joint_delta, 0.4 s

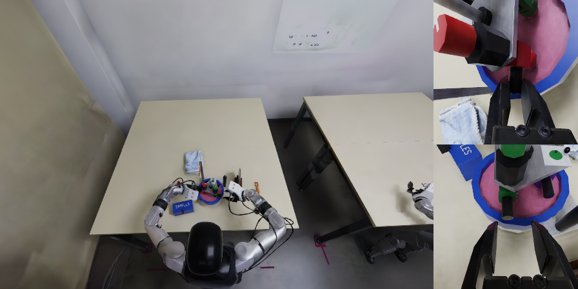R joints -82 -73 88 1 74 6 39, 317 -78 117, 27 79 -56, 95 -32 0, 36. L joints -72 60 -70 27 -22 -30 -45, 356 75 104, 30 -72 -63, -74 25 -63, 13. Camera -65 -41 1072, 62 1 -79, 0 -100 -2

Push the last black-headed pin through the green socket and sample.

R343414458484549652622501 L500500500500500500500487
